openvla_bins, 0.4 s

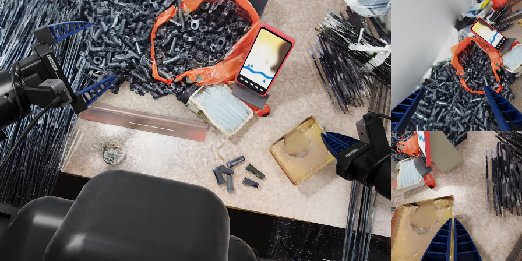R 284 16 986, -51 -42 75, 84 -44 32, 4. L -181 -144 846, 82 -48 30, 31 82 48, 102. Camera 1032, 0 -16 -99

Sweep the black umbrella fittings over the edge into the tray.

87 137 122 112 128 150 0 145 145 131 150 125 151 255
